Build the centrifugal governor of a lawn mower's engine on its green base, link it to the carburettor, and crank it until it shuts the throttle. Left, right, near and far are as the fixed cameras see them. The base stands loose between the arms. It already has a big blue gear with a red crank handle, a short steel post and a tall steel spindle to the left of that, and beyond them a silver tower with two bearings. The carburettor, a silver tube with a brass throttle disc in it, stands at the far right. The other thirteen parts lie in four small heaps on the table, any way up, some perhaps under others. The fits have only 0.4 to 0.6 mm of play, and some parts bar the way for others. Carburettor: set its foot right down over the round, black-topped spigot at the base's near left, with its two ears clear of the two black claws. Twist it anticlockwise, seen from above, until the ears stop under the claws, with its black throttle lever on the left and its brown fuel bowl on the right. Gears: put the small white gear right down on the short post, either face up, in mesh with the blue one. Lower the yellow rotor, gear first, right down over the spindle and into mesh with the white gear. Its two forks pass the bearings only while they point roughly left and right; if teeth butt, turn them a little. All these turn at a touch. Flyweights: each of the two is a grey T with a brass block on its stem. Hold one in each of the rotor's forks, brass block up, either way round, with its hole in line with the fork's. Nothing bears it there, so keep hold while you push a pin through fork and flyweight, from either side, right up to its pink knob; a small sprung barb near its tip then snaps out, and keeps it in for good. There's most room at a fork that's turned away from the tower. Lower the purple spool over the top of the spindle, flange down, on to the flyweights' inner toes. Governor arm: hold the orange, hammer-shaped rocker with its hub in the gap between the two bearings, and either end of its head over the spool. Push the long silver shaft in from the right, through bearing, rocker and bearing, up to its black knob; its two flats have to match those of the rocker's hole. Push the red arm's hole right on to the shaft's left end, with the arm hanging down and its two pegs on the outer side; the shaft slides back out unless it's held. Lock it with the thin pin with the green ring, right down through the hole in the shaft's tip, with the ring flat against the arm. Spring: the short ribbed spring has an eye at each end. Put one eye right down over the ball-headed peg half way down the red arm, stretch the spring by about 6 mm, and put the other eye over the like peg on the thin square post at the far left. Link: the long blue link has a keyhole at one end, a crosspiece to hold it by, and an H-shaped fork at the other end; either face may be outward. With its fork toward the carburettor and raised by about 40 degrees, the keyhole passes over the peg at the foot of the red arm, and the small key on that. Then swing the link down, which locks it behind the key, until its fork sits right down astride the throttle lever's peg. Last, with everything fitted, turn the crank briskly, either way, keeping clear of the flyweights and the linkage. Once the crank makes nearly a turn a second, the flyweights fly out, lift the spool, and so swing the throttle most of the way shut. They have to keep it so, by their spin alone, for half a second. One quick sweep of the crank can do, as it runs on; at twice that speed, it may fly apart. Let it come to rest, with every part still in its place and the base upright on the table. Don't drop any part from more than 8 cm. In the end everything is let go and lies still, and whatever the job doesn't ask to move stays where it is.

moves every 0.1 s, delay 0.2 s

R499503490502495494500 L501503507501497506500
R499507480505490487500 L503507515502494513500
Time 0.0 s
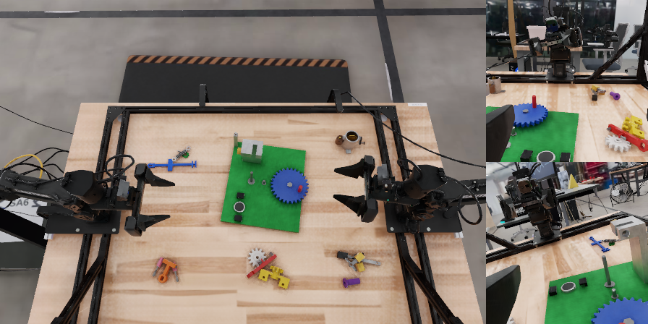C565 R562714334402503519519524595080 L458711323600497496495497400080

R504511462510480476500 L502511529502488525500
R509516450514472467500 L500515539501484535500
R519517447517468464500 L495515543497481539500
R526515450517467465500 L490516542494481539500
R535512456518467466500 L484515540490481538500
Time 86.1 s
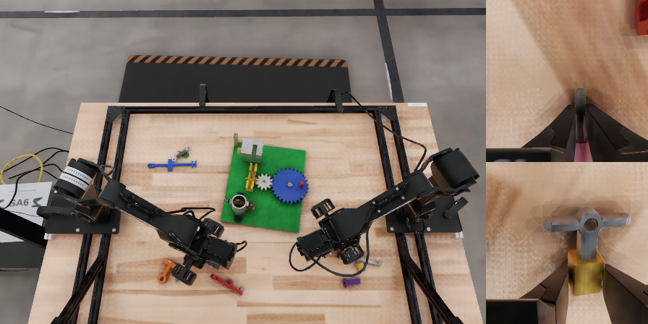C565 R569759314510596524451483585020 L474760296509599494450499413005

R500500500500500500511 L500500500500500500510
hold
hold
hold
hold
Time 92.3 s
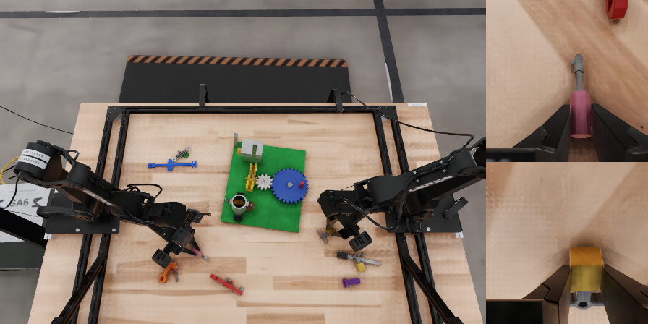C565 R566759312470594481551499414018 L469759299559570460444500417011

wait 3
R500495500 L500494501
R500490500 L500489500
R499480500 L500480499
R499475500 L501473499
R499479500 L501478500
R499486500 L501485500
R500494500 L502492500
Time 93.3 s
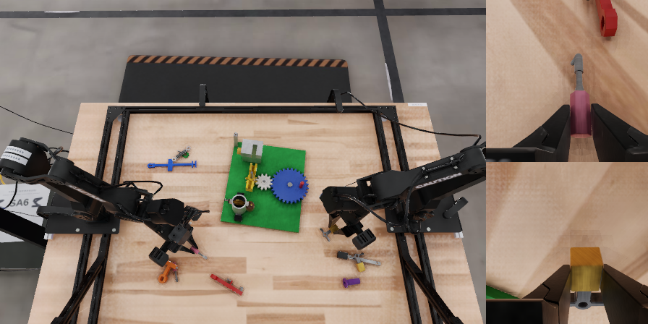C565 R567751312471594481551498414018 L468752299558571460444499417011

R499497500 L502495500
L501498500
L501498500
L501498499
L501498499
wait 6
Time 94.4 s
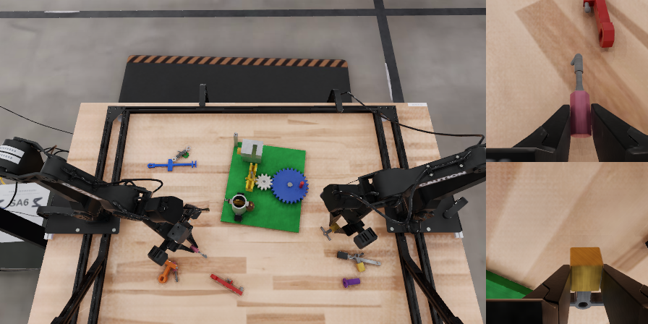C565 R566749312471594481551498414018 L468750300558571460444500417011

R492500502504494504490 L507498509502498498490
R485499503507487508490 L514495518505495496490
R471497508515475515490 L519490538510491492490
R461495510521466520490 L521486553513489489490
R456492512526463522490 L516482562516487488490
R457490513528464521490 L510480563517487489490
R458488515530466519490 L510484562517487492490
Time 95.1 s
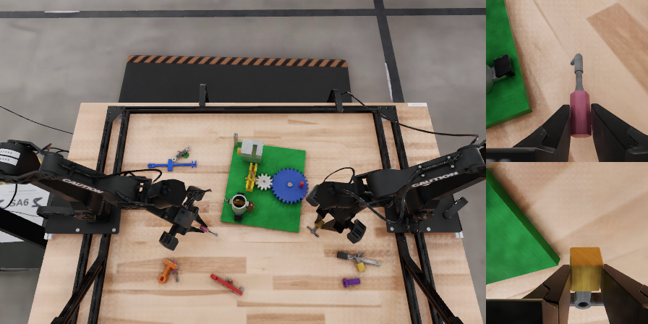C565 R554747315456589488576529442018 L476745316571567478456518412011

R459486516532467518490 L514487563516487495490
R460484517535470517490 L524494557514489498490
R461482517537471517490 L531502553512490500490
R463480518540474515490 L528509530507495501490
R465480520541476513490 L522512510
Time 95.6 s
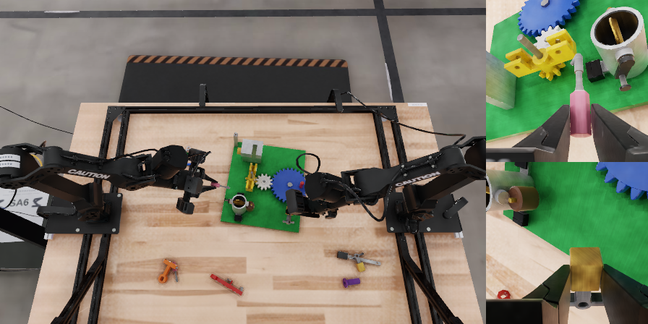C565 R535742322436577499576564509018 L483738344579561509476544413011

R468482521543478511490 L513510499
R470483522545480510490 L508506499
R474487521546483507490 L503503499
R477489522547485505490
R482495523548488502490
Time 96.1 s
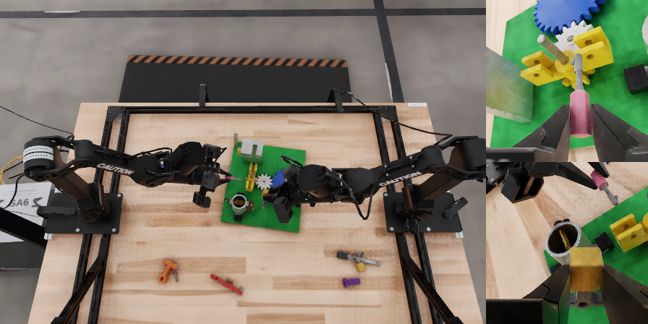C565 R517733334417553517541537583018 L493743351578561515479549415011

R485498524549490501490
R488509517533494499490
R489516509516497499490
R492513503504500500490
R495508501
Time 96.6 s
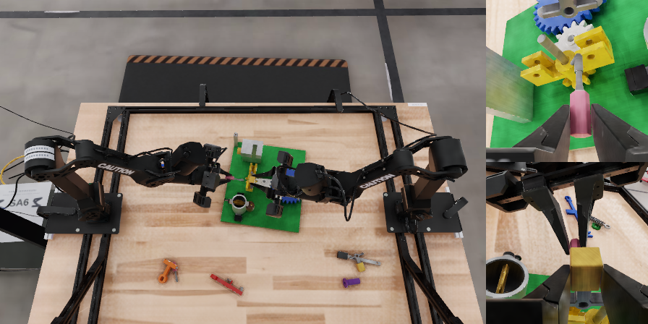C565 R509733344412535532523472593018 L493743351578561516479549415011

R498504500
hold
hold
hold
hold
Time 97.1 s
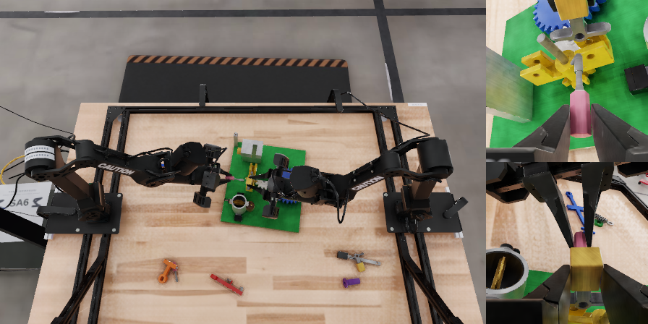C565 R507736344412534533523470593018 L493743351578561516479549415011

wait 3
R501500500500498500490 L500503500500499500490
R501501500500497501490 L501504499
R502502500500497501490 L501505498500498500490
R501501500 L501502499
R500501501 L500503500
L501503499
L501505498500499500490
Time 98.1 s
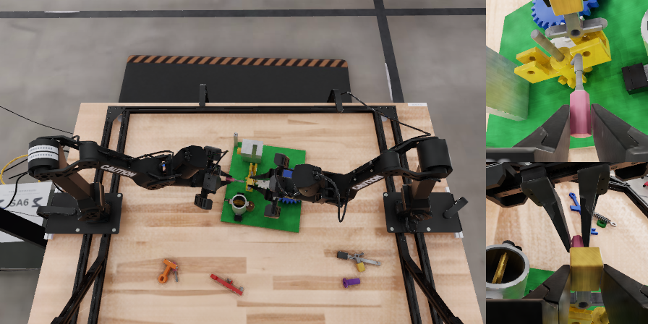C565 R507737344411533530520471593018 L493745351577561518481549415011

L500503499
R500502500 L500504499
R500504500 L501503499
R500505500 L500505499500499500490
R500503500 L500503499
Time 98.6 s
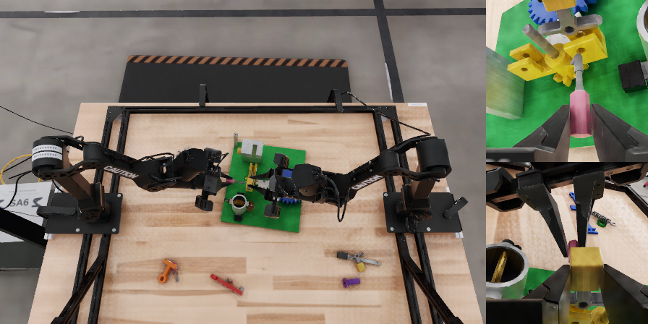C565 R507737345410533530520471593018 L494746350577561518482549415011

R500503500
R499504500
R500505500
R500505500
R500505500
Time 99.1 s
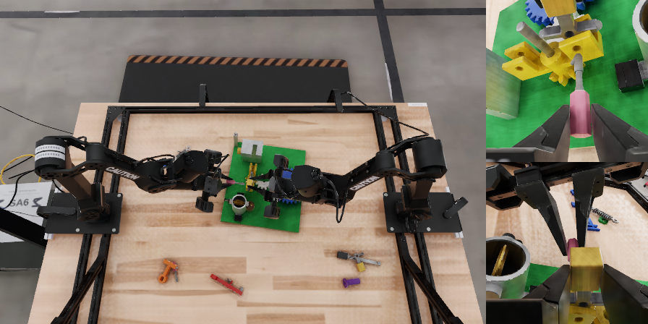C565 R507739345410533530520471594018 L494747350577561519482549415011

R499505500
R499503500
hold
hold
hold
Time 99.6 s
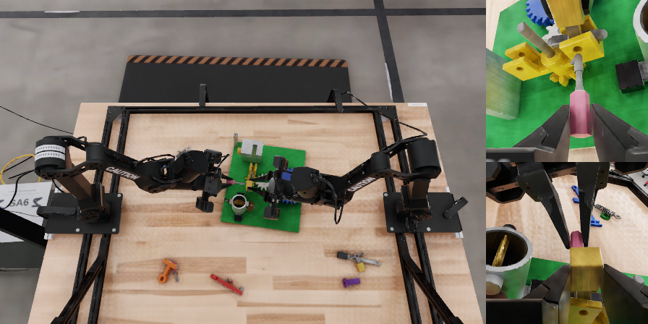C565 R507741345411533530520471594018 L494747350577561519482549415011

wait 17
L500499500500501499490
L501498500
hold
hold
L502499500
L504499499
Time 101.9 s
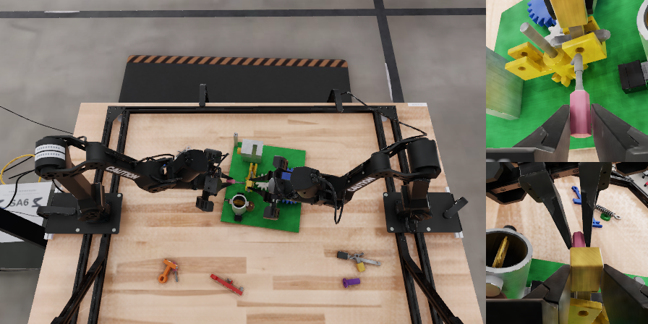C565 R507741345410533530520471594018 L494747350578560519483549415011

L504499499
L503501500
L504502500500501500490
L503502501
hold
hold
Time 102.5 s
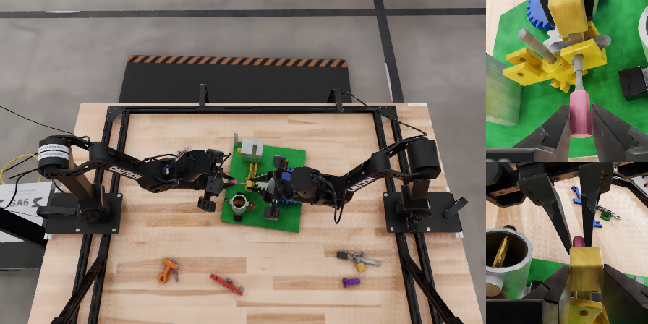C565 R507741345410533530520471594018 L496747350578560518482549415011

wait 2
L502500500
L504500499
L505500498
L505500499
L505500499
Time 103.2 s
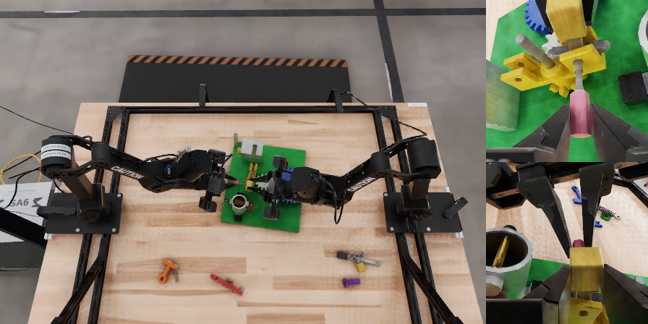C565 R507741345410533530520471594018 L497748349578560517481549415011

L505500499
L505500499
L505499499
L505500498
L505500499
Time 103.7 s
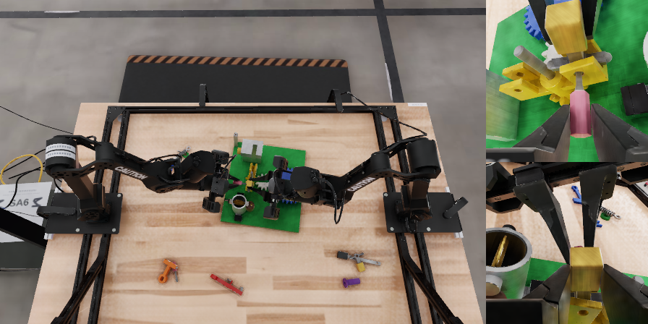C565 R507741345411533530520471594018 L499748349578560517481549415011

L500500500
L500500500
hold
hold
hold
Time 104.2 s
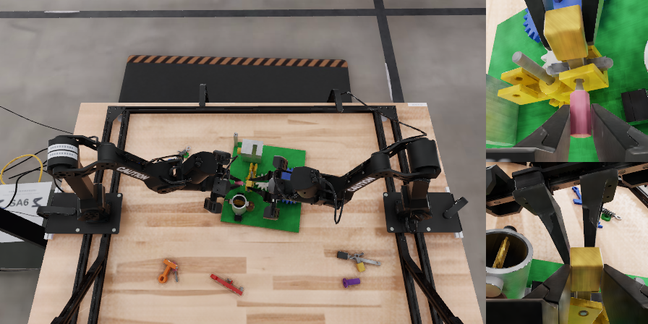C565 R507741345410533529520471594018 L500748349578560518481549415011

hold
L502499498
L503498498
L504499498
L505499499
L504500499
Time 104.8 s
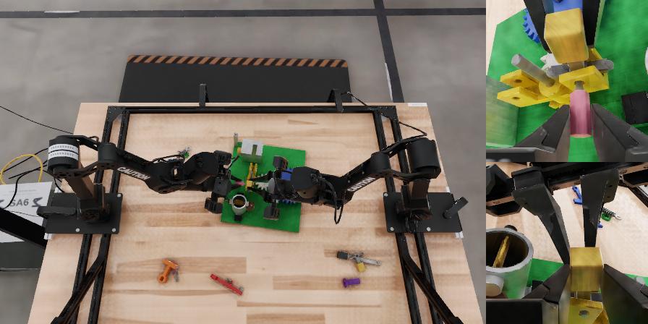C565 R507741345410533529520471594018 L501748349578560518481549415011

L503499499
L504500499
L504500499
L502499499
hold
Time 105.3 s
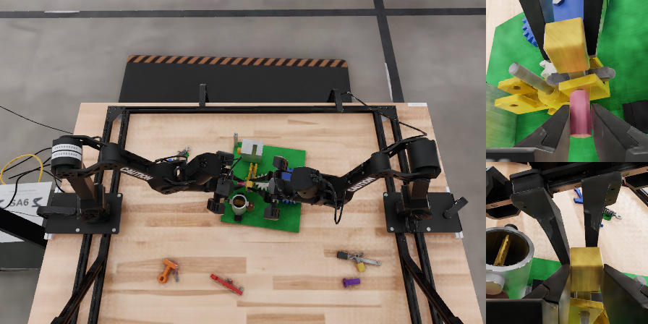C565 R507741344410534529520471594018 L502748348577561518481549415011

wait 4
R501499500 L500499500
L500499499
L499499499
hold
R501500500500500500514 L499500500500500500514
R501501500500499500514 L500500500500500500509
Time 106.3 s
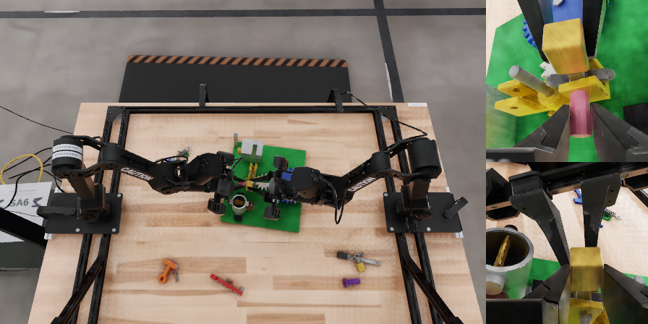C565 R507741344410533529520471594018 L503748348578560518482549415011

R500500500500500500511 L500500500500500500507
hold
hold
hold
hold
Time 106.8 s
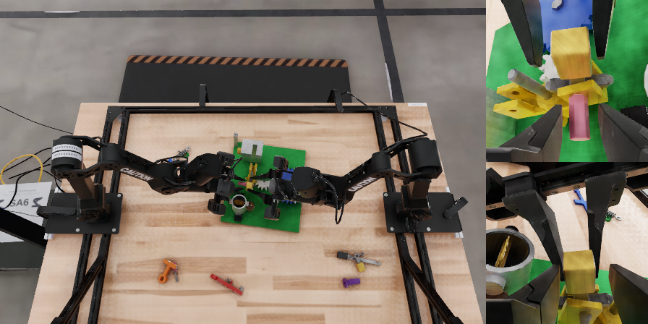C565 R507741344410533529520471594030 L503747348578560518481549415020

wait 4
R505498499 L496496499
R509496497 L493492498
R517490495 L486486497
R523488493 L480480496
R526485499497500496505 L473476487496496499500
R526486506494501492505 L469474478491492497500
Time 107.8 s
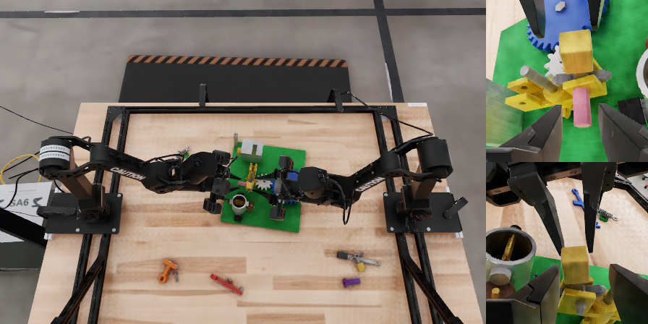C565 R512738343410533529520471594030 L499743347578560518481549415020

R531489511490502488500 L461474472486486494500
R536493511488503486500 L456475471484482492500
R546503510485504484500 L452480476482481490500
R553512505484504483500 L450484481481482488500
R554518501485505484500 L453490489481483487500
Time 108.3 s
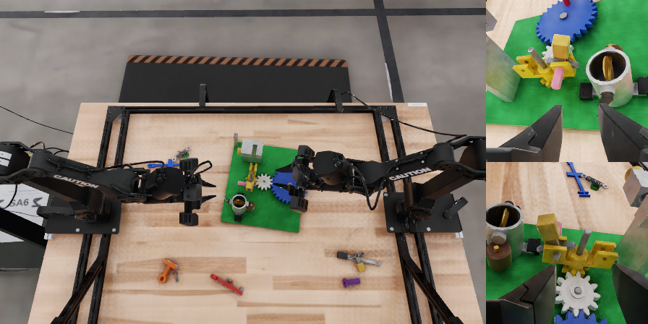C565 R528732346418552526519481596035 L481730335579557523504533406020

R552521498486505484500 L457493494482485486500
R537516497490504489500 L471497499487489490500
R523510497493503493500 L482499500491494493500
R509504498497501498500 L493498500496497497500
R503502500 L498500499
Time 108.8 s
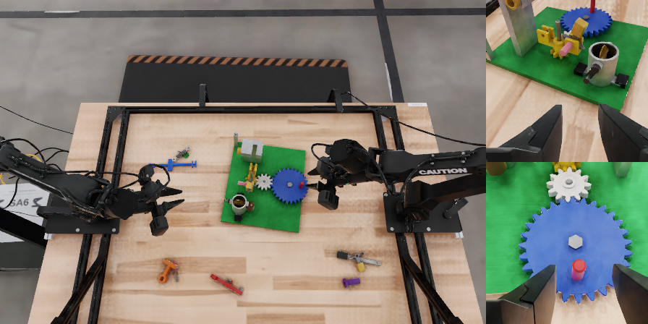C565 R551739346435574517524499597035 L461725331583547529532502405020

hold
hold
hold
R498502500500500499489
R496505501500500500489
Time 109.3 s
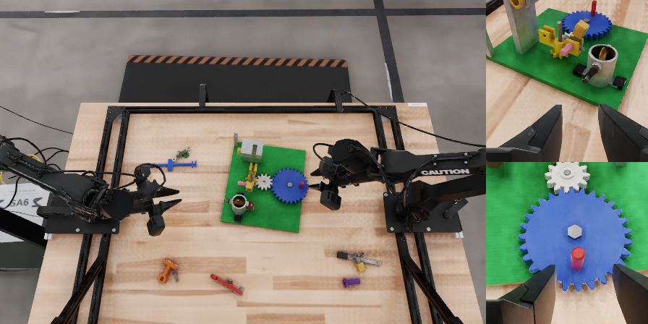C565 R552740346436575517525500597035 L460725331584546529533499406020

R492510502500500500493
R488514502
R488516502
R488515502
R492511501
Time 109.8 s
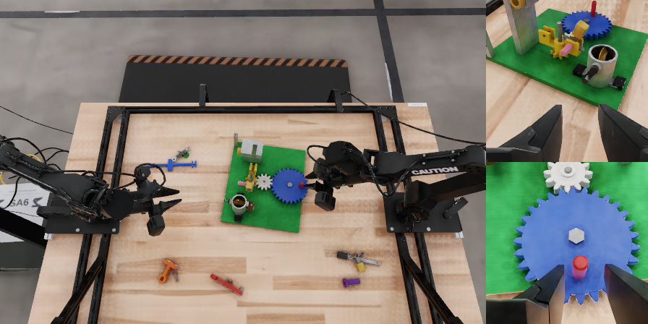C565 R549744346436575516525500597024 L460725331584546529533499406020

R495506501
R498503501
hold
R500500499500501500485
R500500499500501500485
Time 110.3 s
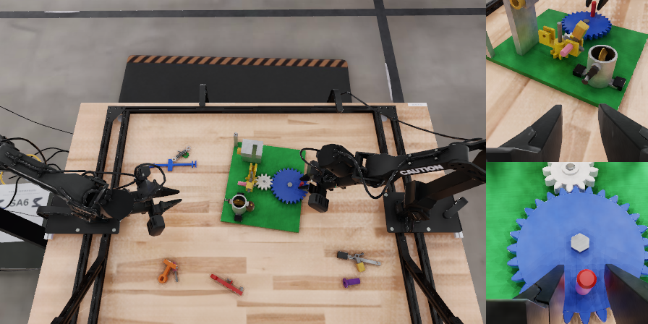C565 R546748347436575516524500597024 L460725331584546529533499406020

R500500500500500500491
hold
hold
hold
hold
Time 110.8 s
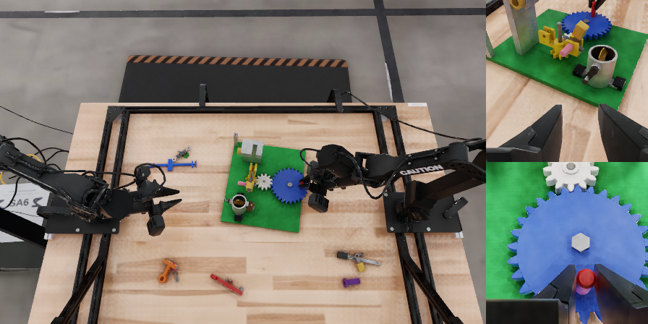C565 R546748347436575516525500597011 L460725331584546529533499406020

hold
R499500499
R499500497
R498500495
R497500493
R496500491
R494499491
R494500492
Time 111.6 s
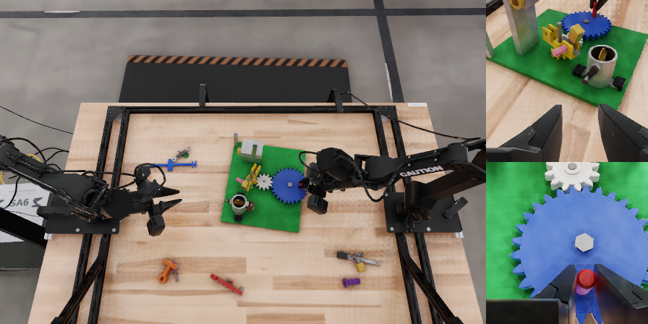C565 R545749345437575518526499596011 L460725331584546529533499406020

R494500493
R494499494
R493499495
R494499496
R496500497
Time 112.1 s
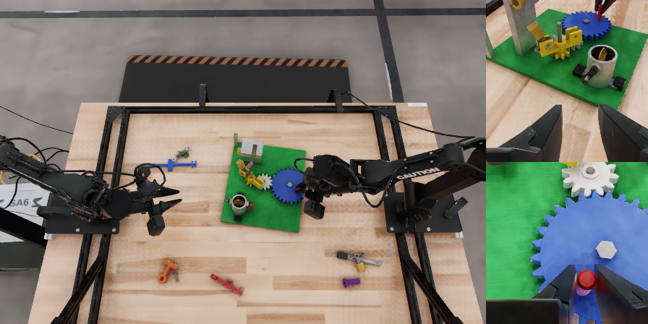C565 R543749342437576518526499597011 L460725331584546529533499406020

R498499499
hold
hold
hold
hold
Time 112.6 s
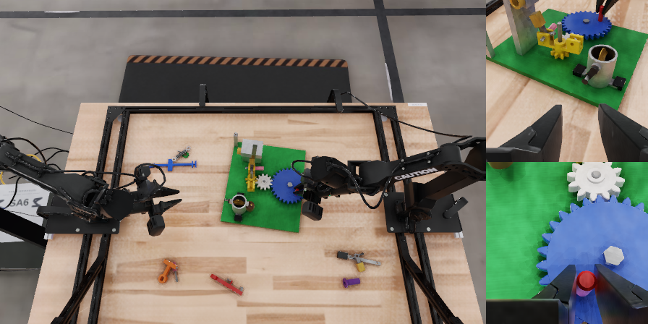C565 R542749341437576517526499597011 L460725331584546529533499406020

hold
R499500499499500500514 L501501494505506504525
R499500499499500500514 L501504487510511508525
R500500500500500500510 L502508475520522516516
L502513467528530523500
L499514464531535524500
L497515463530536523500
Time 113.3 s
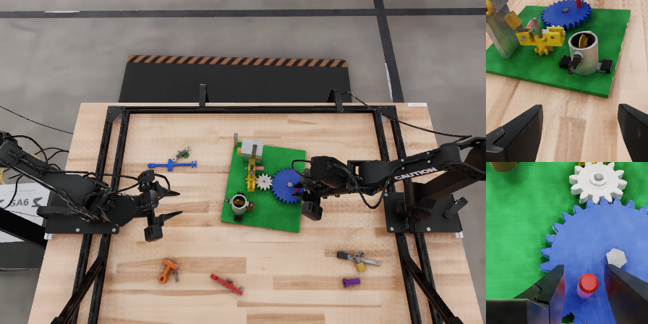C565 R541748341436575517525500597024 L460726324582554521511521403044

R503496499 L494516463529537522500
R507491498 L491517464529538521500
R513482497 L488517465527540520500
R517476496 L486517466526541520500
R517485478505485494520 L483517467525542519500
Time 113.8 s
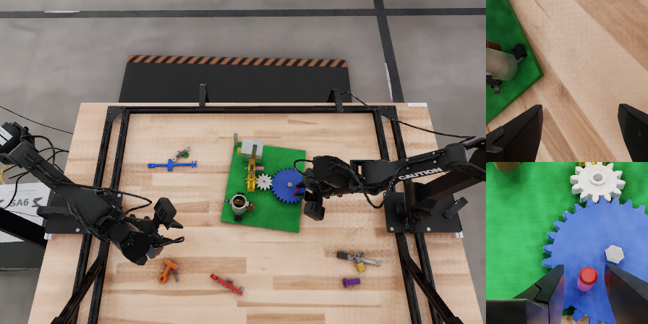C565 R543746340436575516525500597024 L458735306563577507440555442045

R516497460510469488520 L481517469524542519500
R517508449513458485512 L480517472522541518500
R518511448514454485500 L479516473519539518500
R523512450513452486500 L484512482514528513500
R527510452512452487500 L489507489508518508500
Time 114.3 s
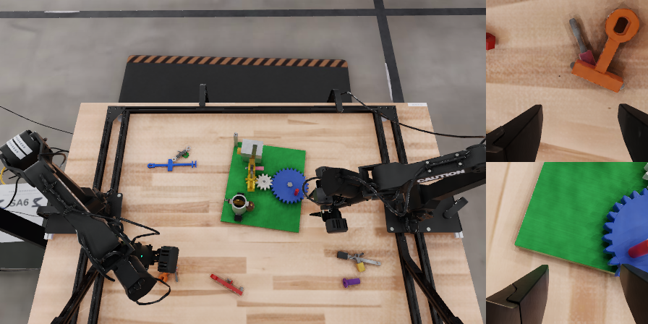C565 R551743324446584501482487597044 L449744290538593505409536521045

R531508455511452488500 L496503496503507503500
R534507458511451489500 L498501498
R538505462509450490500
R540503466508450490500
R541501472506453491500
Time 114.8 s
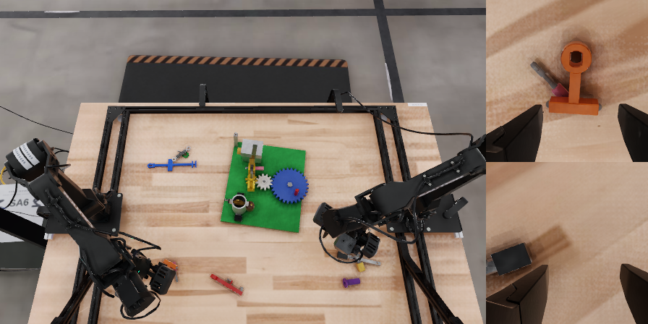C565 R566747302474595484413484546044 L445746286529595507414523544045

R541500476505455491500
R529499484503468494500
R518499490501479496500
R508500497501492498500
R503499499
